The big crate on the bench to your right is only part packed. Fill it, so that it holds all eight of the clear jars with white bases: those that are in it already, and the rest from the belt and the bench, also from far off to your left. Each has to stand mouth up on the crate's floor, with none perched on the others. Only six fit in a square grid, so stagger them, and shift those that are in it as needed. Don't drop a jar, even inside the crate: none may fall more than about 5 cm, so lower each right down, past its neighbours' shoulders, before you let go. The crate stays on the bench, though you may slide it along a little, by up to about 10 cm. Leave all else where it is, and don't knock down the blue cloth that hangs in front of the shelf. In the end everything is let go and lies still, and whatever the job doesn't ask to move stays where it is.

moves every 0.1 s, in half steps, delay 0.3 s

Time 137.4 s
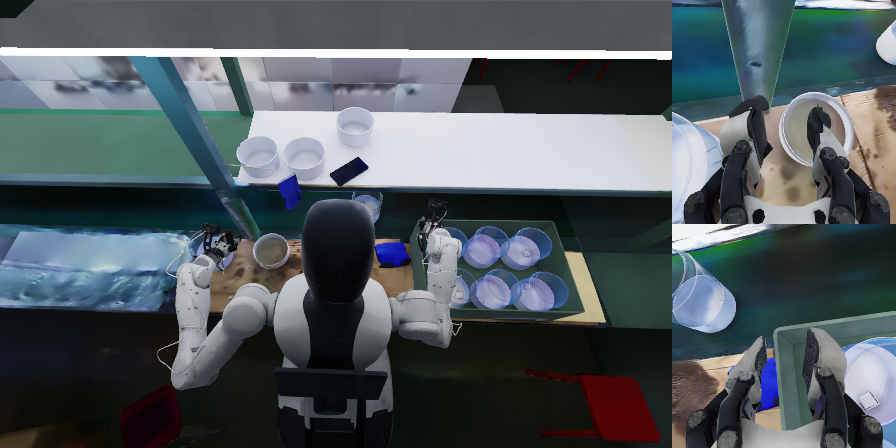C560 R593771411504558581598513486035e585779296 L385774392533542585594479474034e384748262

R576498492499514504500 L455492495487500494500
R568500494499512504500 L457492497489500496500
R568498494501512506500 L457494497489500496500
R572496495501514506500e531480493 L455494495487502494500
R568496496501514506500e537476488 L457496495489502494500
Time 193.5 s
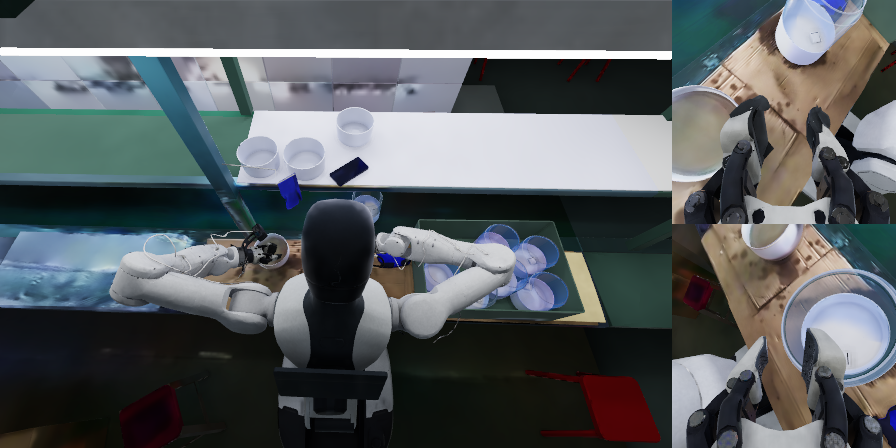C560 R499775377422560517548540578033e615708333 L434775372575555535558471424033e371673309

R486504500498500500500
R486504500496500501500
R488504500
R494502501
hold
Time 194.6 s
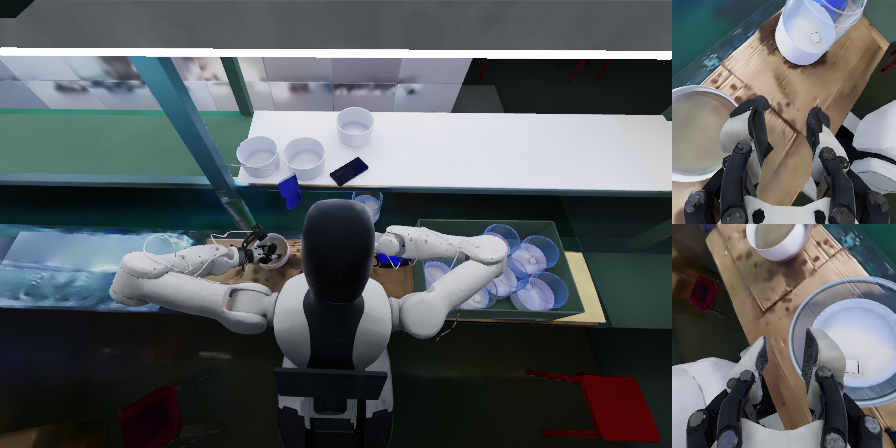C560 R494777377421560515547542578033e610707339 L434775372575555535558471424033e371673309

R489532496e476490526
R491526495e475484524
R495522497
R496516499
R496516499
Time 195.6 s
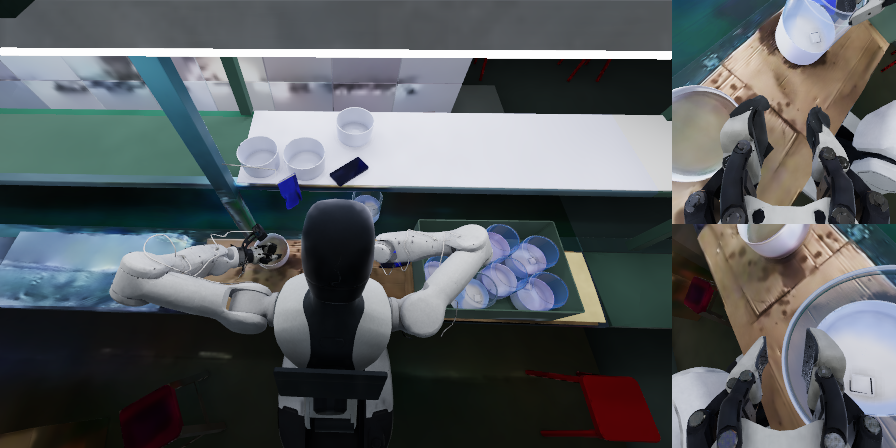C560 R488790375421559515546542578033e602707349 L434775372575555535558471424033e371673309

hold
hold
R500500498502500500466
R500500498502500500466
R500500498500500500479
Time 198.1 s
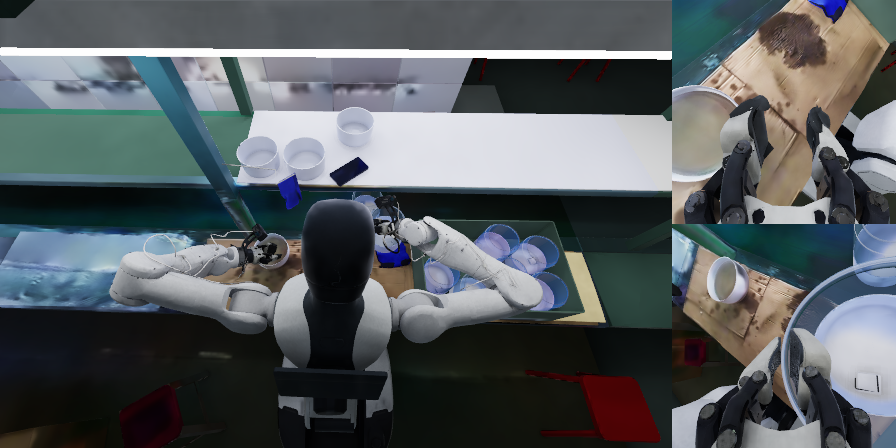C560 R528751392441565548580542543008e623706309 L434775372575555535558471424033e371673309

R567452514506522501493
R554464512506518501493
R556470511505518503493
R566474510505518503493
R560476511505518503493
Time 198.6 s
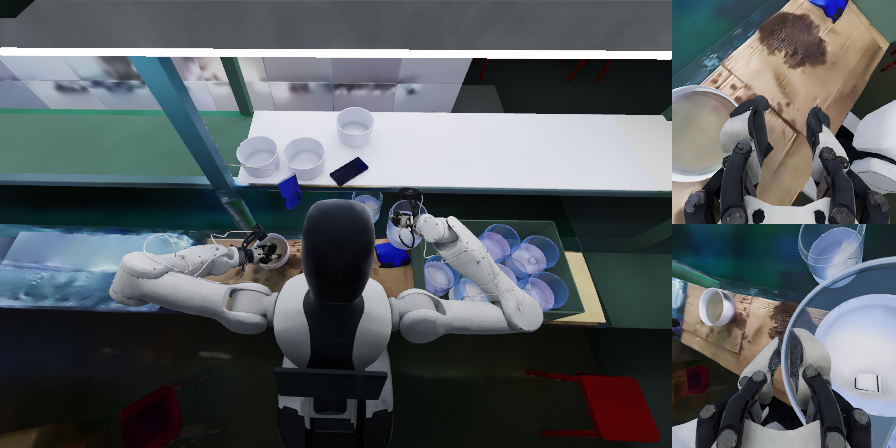C560 R546740396453565560588542525008e625716298 L434775372575555535558471424033e371673309

R560480511505518503493
R568482510505518503493
R564484508505518503493
R562486507505518503493
R568488506504518501493
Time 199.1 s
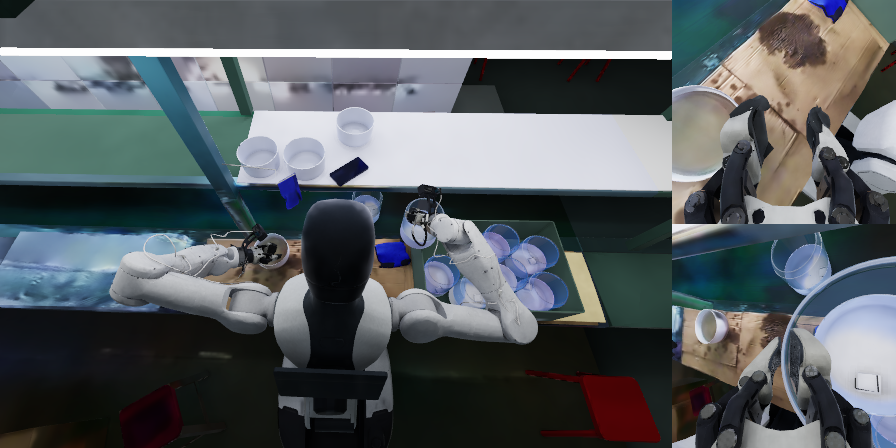C560 R562736398461563567590543512007e624725293 L434775372575555535558471424033e371673309

R564490506502518502493
R563490504503518504493e491534491
R569492503505518503493e488538490
R561488505507516503493
R561490503504516501493
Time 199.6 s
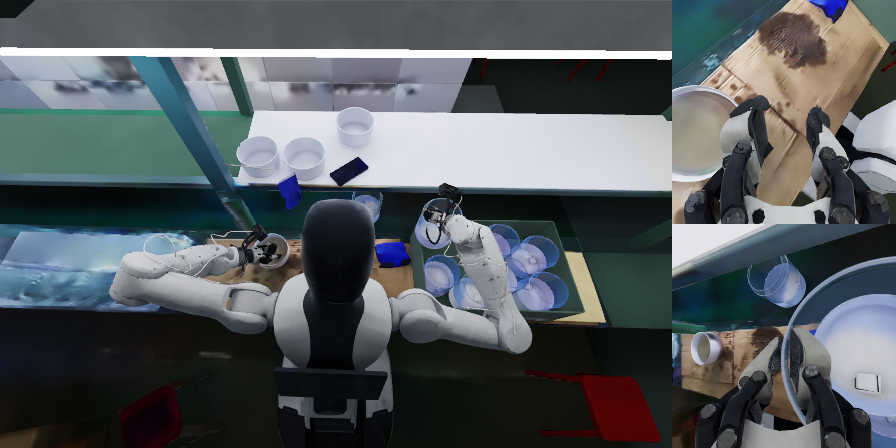C560 R578734399471562573590544498007e622732288 L434775372575555535558471424033e371673309

R569492503504518501493
R563492502504516501493
R563494500504516501493
R565494500504516501493
R562494498504516501493
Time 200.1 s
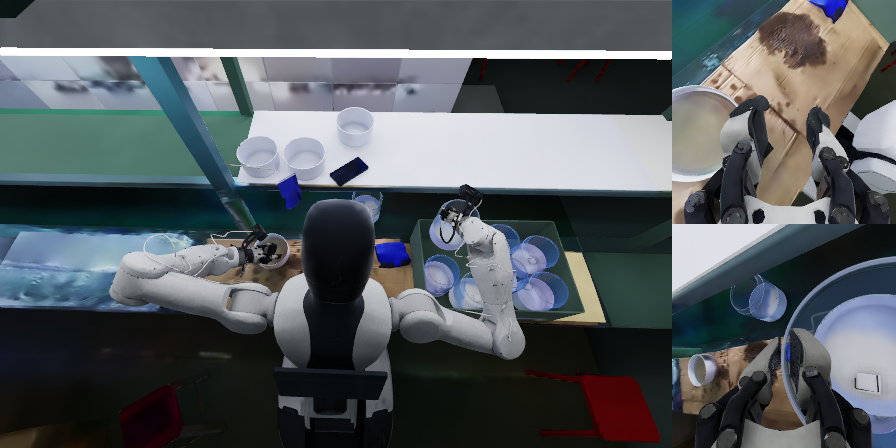C560 R596734400482559579587547484008e620738285 L434775372575555535558471424033e371673309

R534494499502510500493
R528494500502508500493
R530494499502506500493
R533492501504508499493
R524494500502506500493
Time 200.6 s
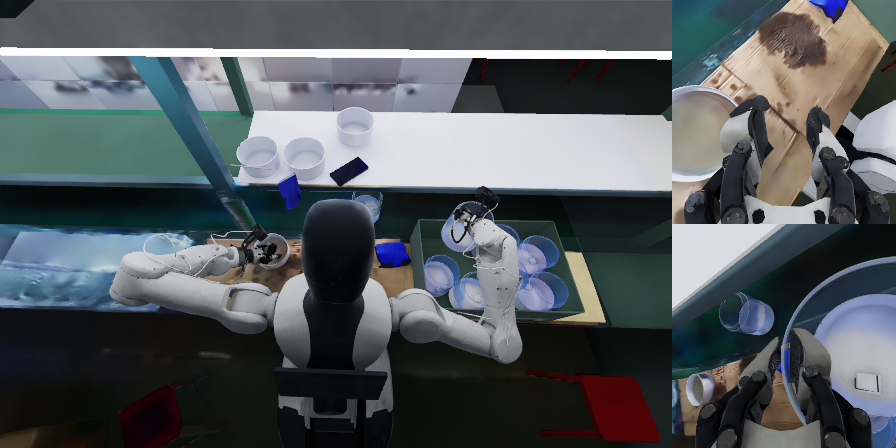C560 R608734399490558581585548476008e619740283 L434775372575555535558471424033e371673309

R520494501502506500493
R518494499
R516494500504504499493
R516494500
R516494502502504500493
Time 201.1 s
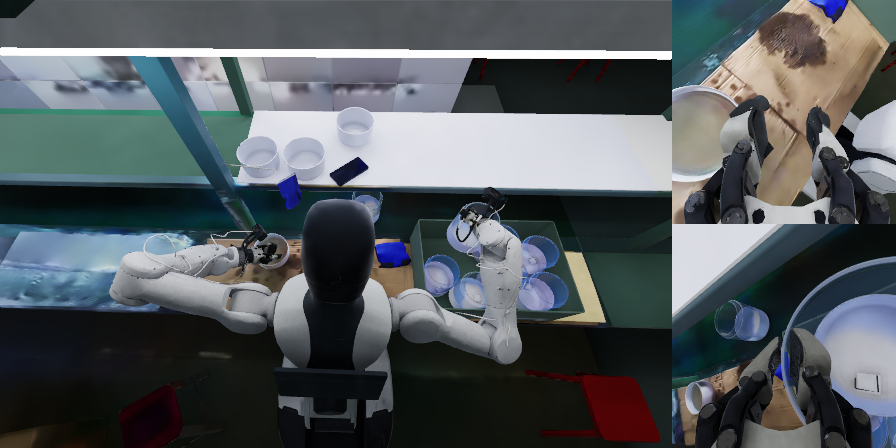C560 R614734399494558581583548472008e619741283 L434775372575555535558471424033e371673309

R514492502
R506492501
R502492500
R500494500
R500494502
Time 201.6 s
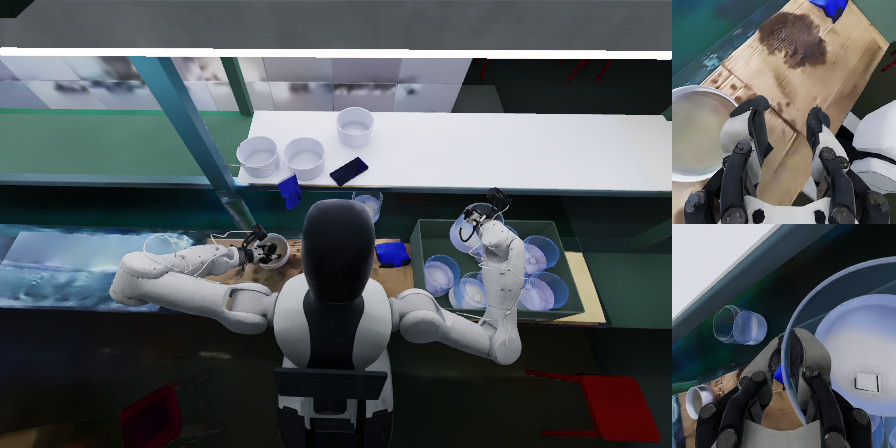C560 R617734399496557582582549470008e618741282 L434775372575555535558471424033e371673309

R500494502
R500494500
R500496500
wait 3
R502516502
R502532502498500502493
R502558500
R502570500
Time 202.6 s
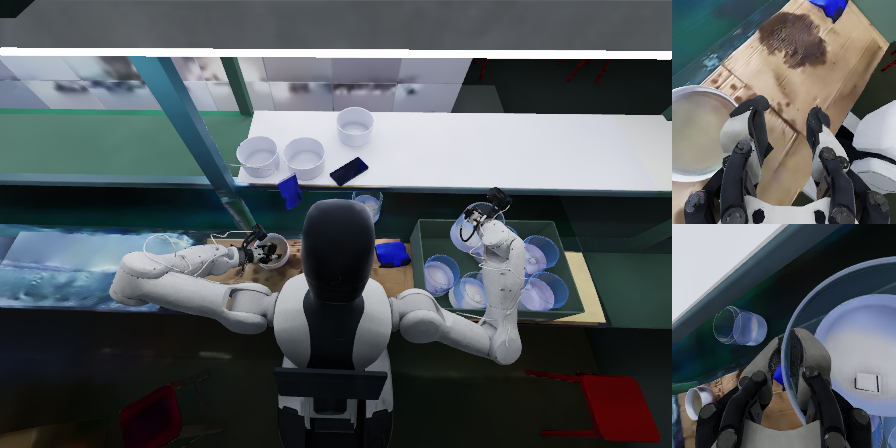C560 R617733399496557582583548470008e618741282 L434775372575555535558471424033e371673309

R502566500
R500564498
R502570498
R501566496
R503566495
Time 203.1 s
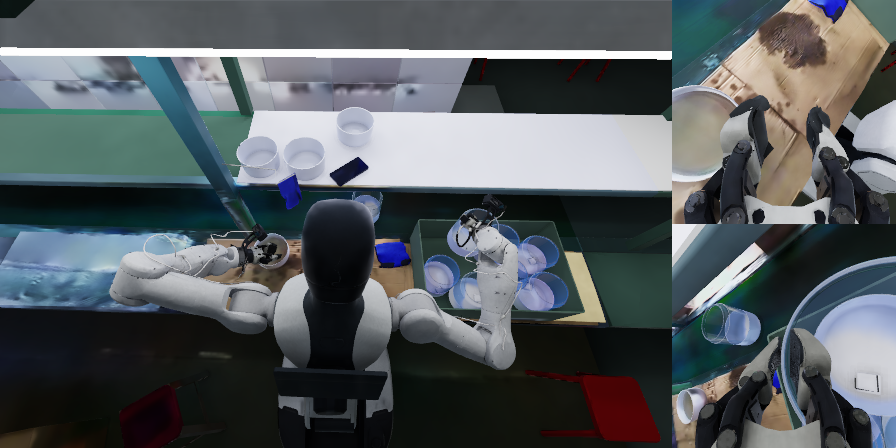C560 R618747400496557582582548470008e615747278 L434775372575555535558471424033e371673309

R507570495e475532484
R507566491e476530486
R507562491
R511566490
R508564487
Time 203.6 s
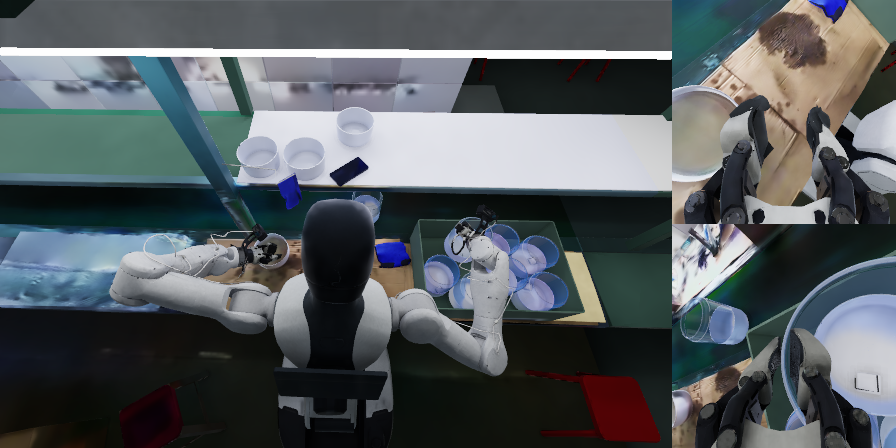C560 R619764398496558582582548470008e610752273 L434775372575555535558471424033e371673309

R511562482
R515560479
R517560477
R508536485
R510524484
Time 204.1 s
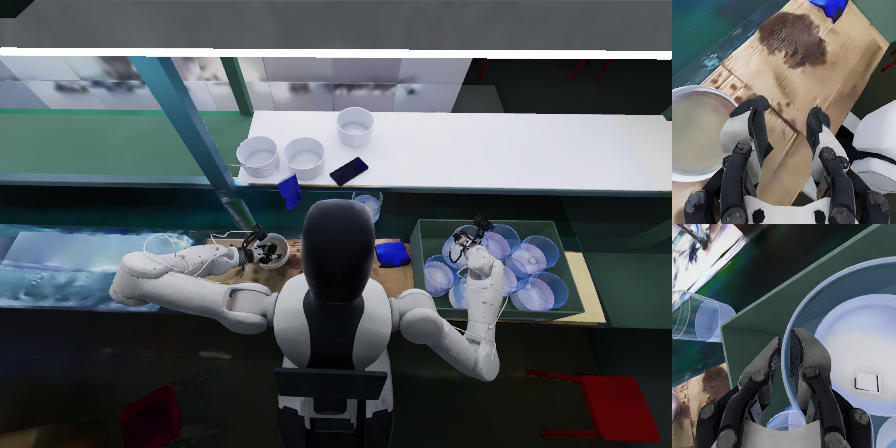C560 R622776396496557582582548471008e605756270 L434775372575555535558471424033e371673309

R513520482
R517520479
R514516484
R510512486
R508512489
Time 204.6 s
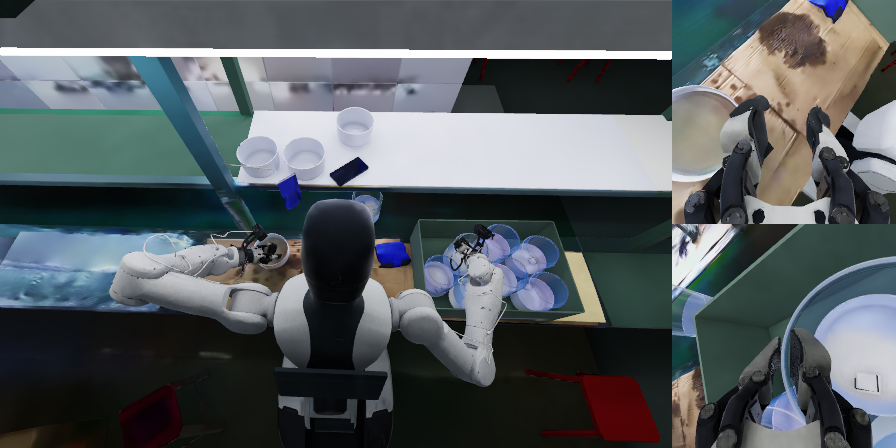C560 R625784392495557582582549470008e602757266 L434775372575555535558471424033e371673309

R508510489
R508510489
R508510489e489510496
R507508493e490508500
R504502497
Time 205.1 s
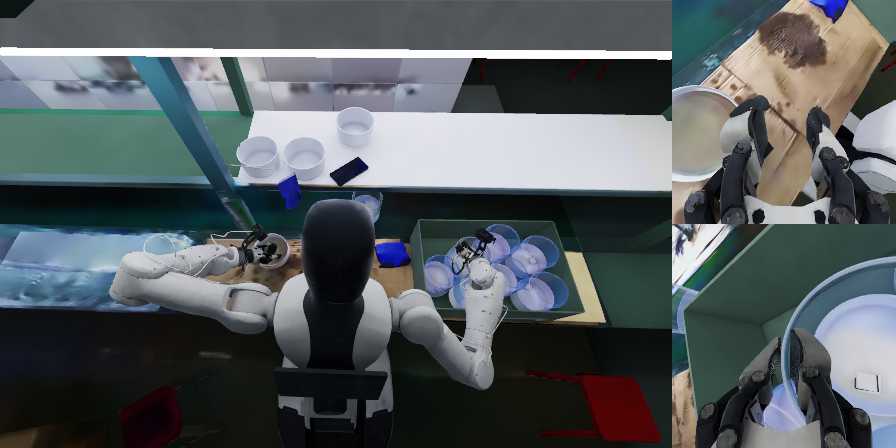C560 R626787389496557582582549470008e601757264 L434775372575555535558471424033e371673309

hold
hold
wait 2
R500500500500500502527
R500500500500500502527
R500502500500500500521
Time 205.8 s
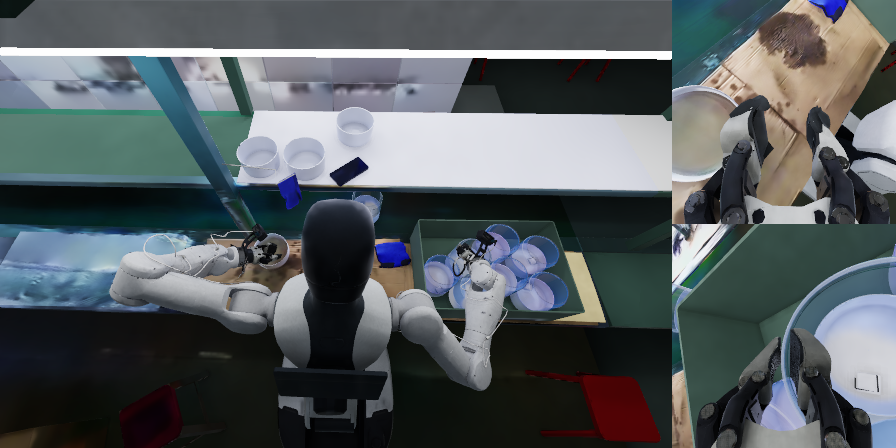C560 R628788388496558582582549470008e600758264 L434775372575555535558471424033e371673309

R500504498500500500505
R498504498
hold
hold
R506476489
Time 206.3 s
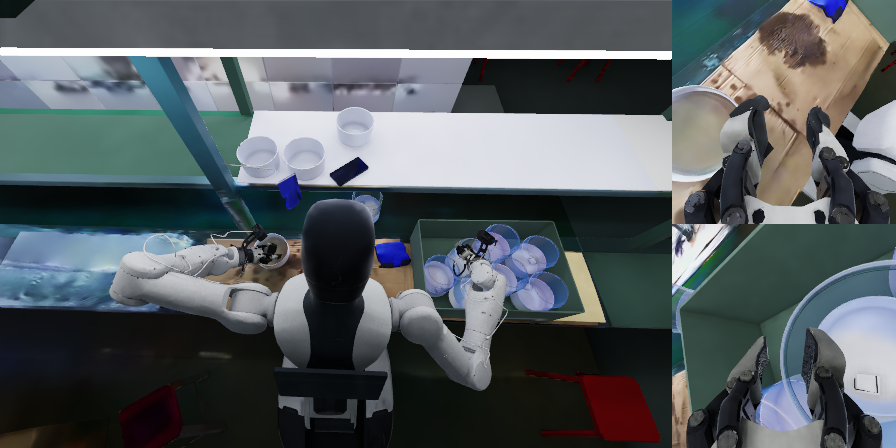C560 R628788388496557582582549470033e600758264 L434775372575555535558471424033e371673309

R513448480
R506430485501498492500
R493432493500494484500
R465448511499490478500
R447462526500490476500
R447476526501490480500
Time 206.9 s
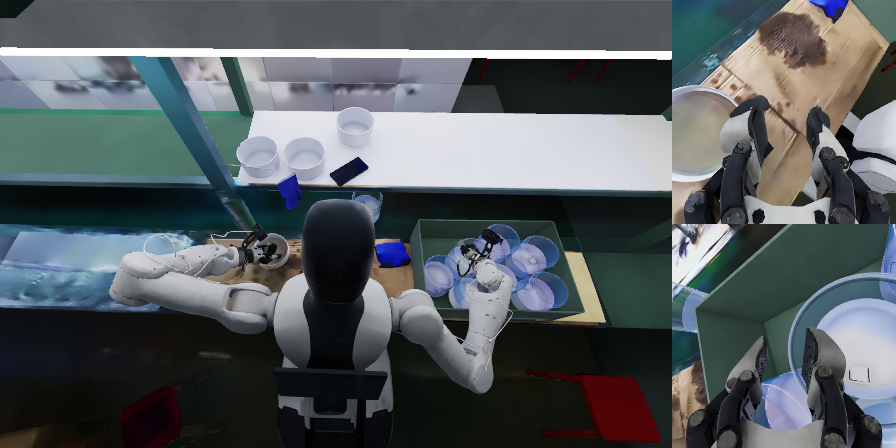C560 R628777385497557582584545472033e600756262 L434775372575555535558471424033e371673309

R445486527501490482500
R438494532501490480500
R438496530501488482500e511500519
R436500530501488482500e511500521
R435498534503490481500
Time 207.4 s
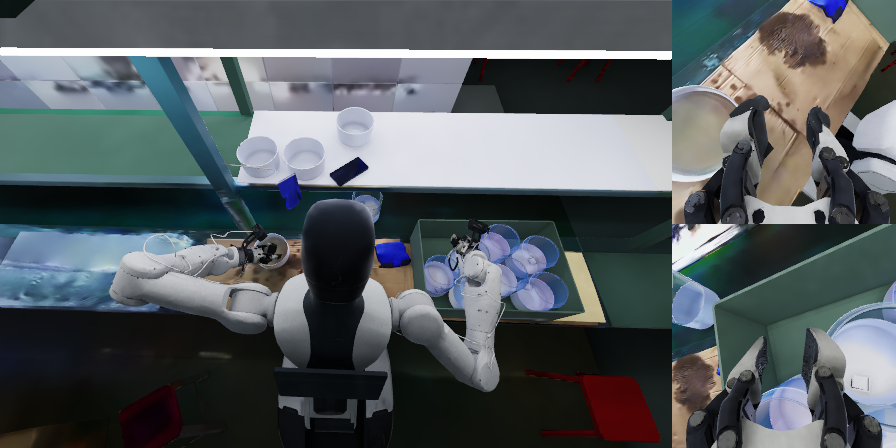C560 R618771391502557582593530477033e604754264 L434775372575555535558471424033e371673309

R434498532503488483500
R436502530503488483500
R434502532503488481500
R436502530503488483500
R436502530503488483500
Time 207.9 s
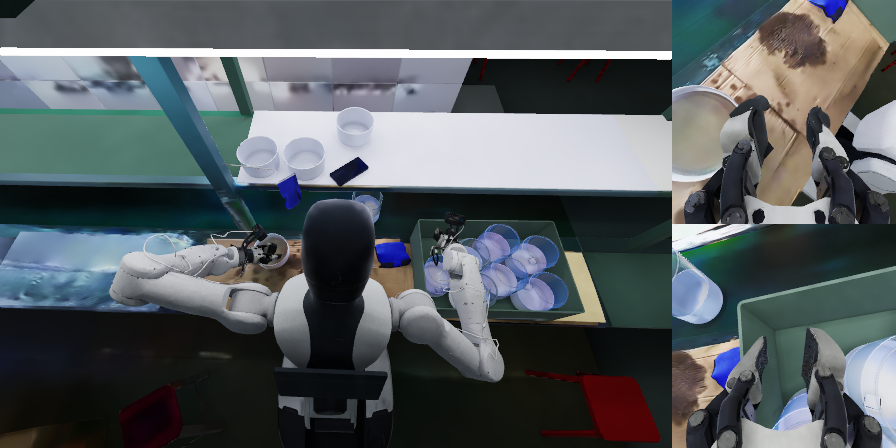C560 R602772399504555583598513486033e609751270 L434775372575555535558471424033e371673309

R432504531503488483500
R436504528503488483500e524482553
R438506528505488483500e521482557
R432506531505488483500
R438506528505488483500
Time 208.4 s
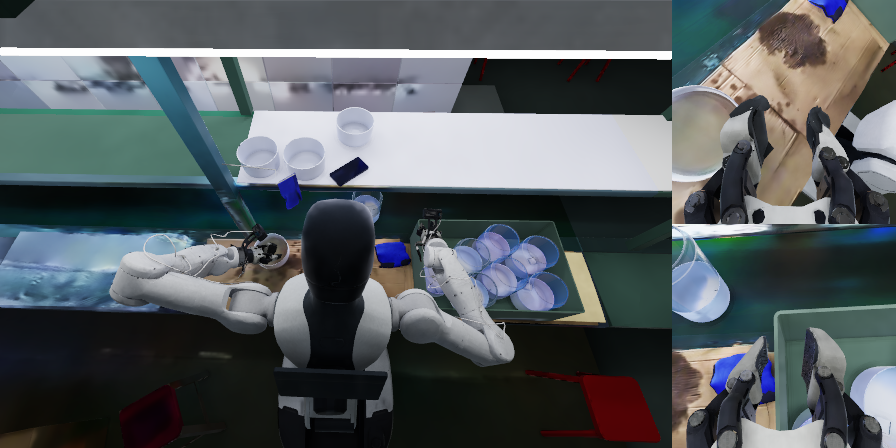C560 R588773406505552585600500494033e615746280 L434775372575555535558471424033e371673309

R440506530505488483500
R436510532505490483500
R440508530506490487500e473554547
R438506530506490487500e464560540
R440510528506490487500
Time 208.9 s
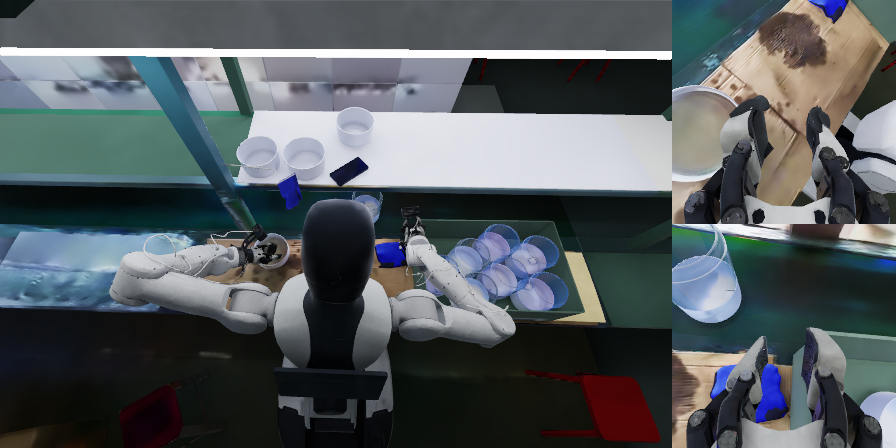C560 R571776413505548588598482504033e617746296 L434775372575555535558471424033e371673309

R439512526506490489500
R464508516503494493500
R470506513501496494500
R472504514503496491500
R470506513503494493500
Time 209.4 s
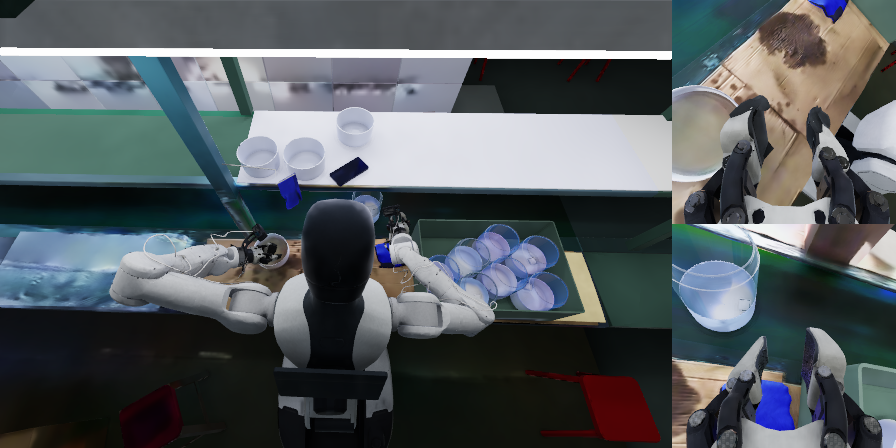C560 R558779419503543590595472510033e610757305 L434775372575555535558471424033e371673309

R477504510503496495500
R481502509501498496500
R483504507501498496500
R485502506
R487502506502498498500
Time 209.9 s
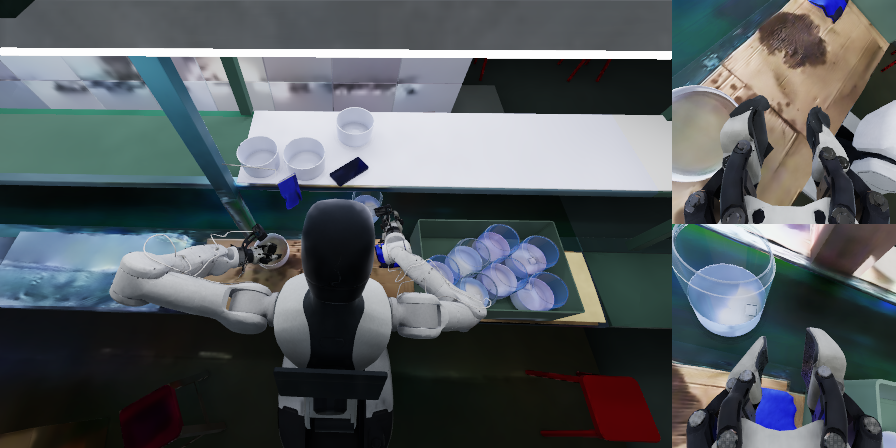C560 R552780422503541591593466512033e607760309 L434775372575555535558471424033e371673309

R487502508501496496500
R489502506
R494500503e490510502
Re494508499
hold
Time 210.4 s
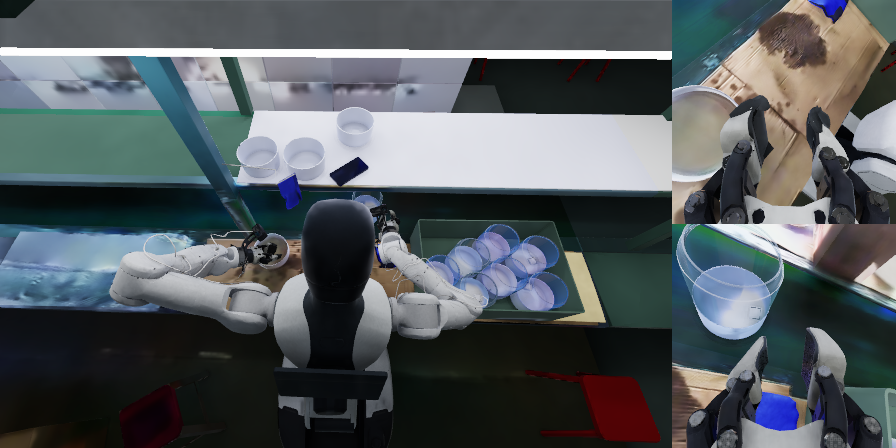C560 R549781423502540592592464514033e605762311 L434775372575555535558471424033e371673309

hold
hold
R497504531
R493506560504498499500
R492502552
R492502552
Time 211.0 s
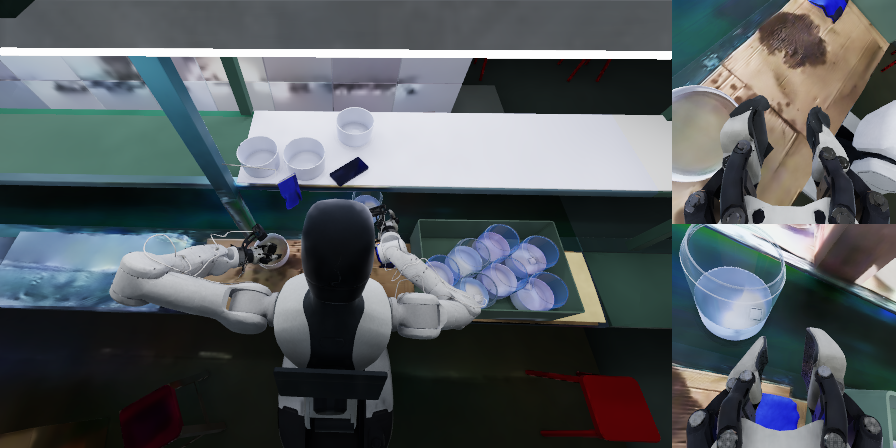C560 R548781425502540592592463514033e603764313 L434775372575555535558471424033e371673309

R488500565504498499500
R492496554
R490498552
R486496565
R490494552
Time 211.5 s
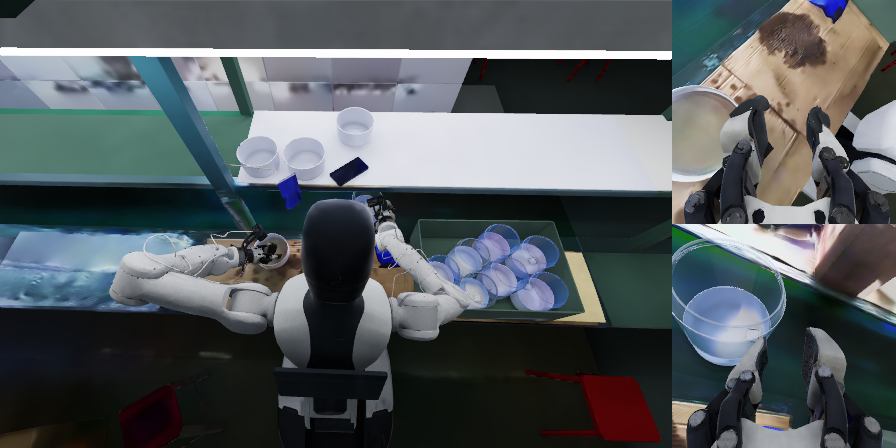C560 R547782438501537593592462514033e597766320 L434775372575555535558471424033e371673309

R492494552500502500500
R488500554496502501500
R488498552494502503500
R497510535489506496500
R505520521484508490500
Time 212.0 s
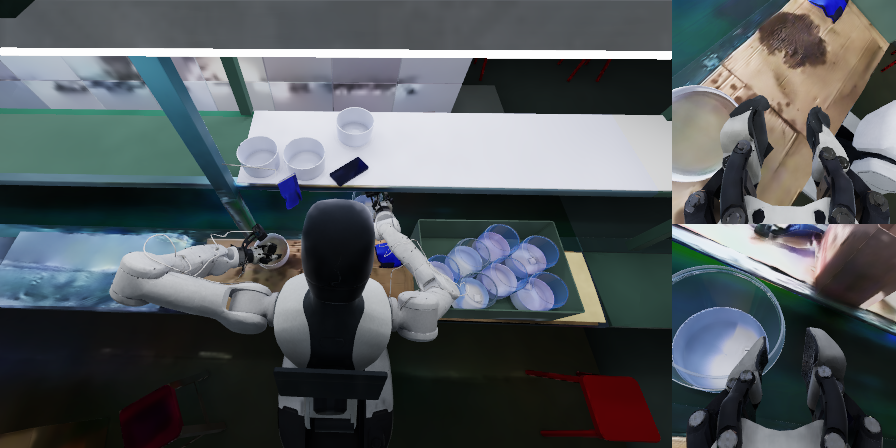C560 R545782451502538592592462514033e590767329 L434775372575555535558471424033e371673309

R504520514484506490500
R502508510491504493500
R501506508493504495500e482500513
R501508506493504495500e481500511
R503510508493504495500
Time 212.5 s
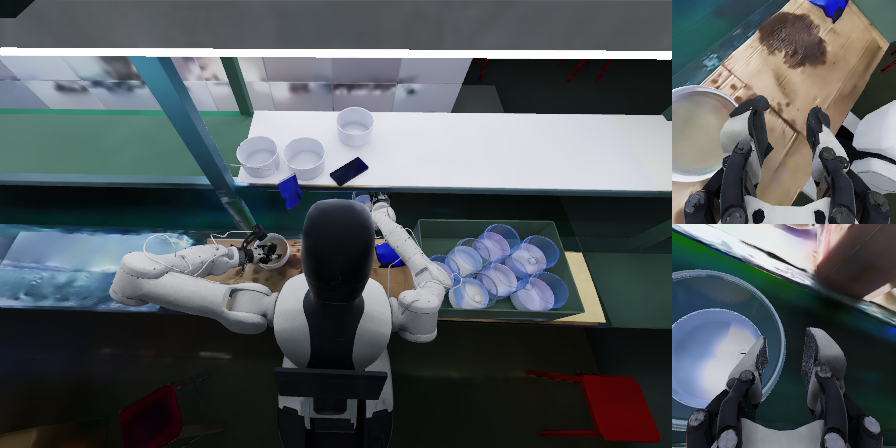C560 R545787458509548587590459513033e583765338 L434775372575555535558471424033e371673309

R503508508493504495500
R501510508491504495500
R501510508491504493500
R501504506495502497500
hold
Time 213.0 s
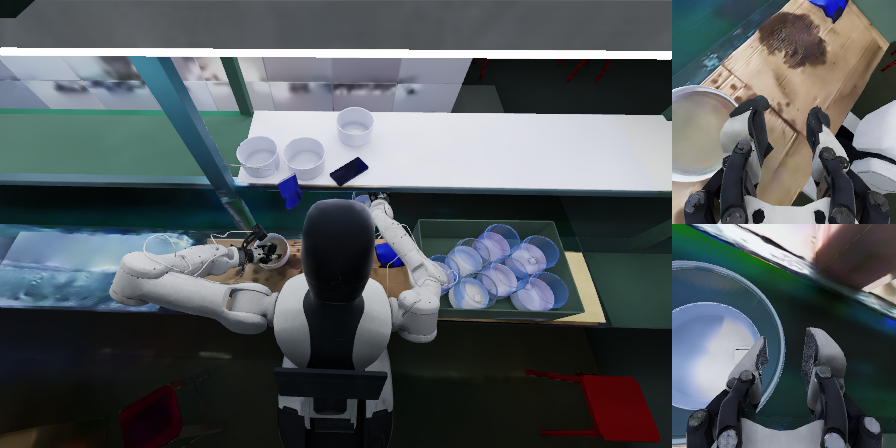C560 R546790459514553583589457513033e580764341 L434775372575555535558471424033e371673309

hold
hold
hold
R498500500500500500466
R500500500500500500466
R500498500500500500479
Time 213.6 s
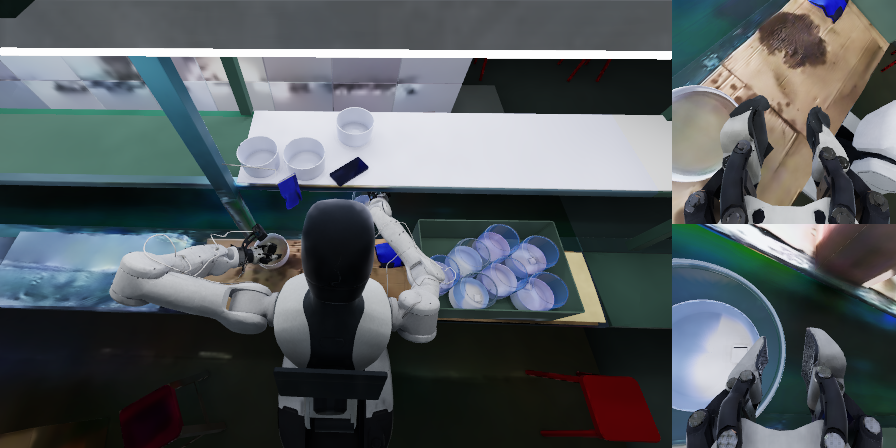C560 R546791460516556582589455513033e578763343 L434775372575555535558471424033e371673309

hold
hold
hold
R500486500
R500474500
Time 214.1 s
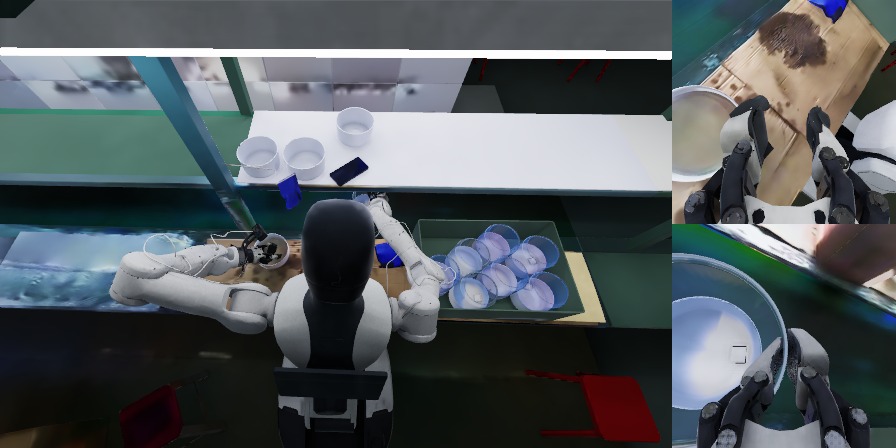C560 R546791460516556581589455513004e579763342 L434775372575555535558471424033e371673309

R508470474506496501497
R518474447510494502497
R521488440509494505497
R521492440509492505497
R525492437513490504497
R527496439510492502497
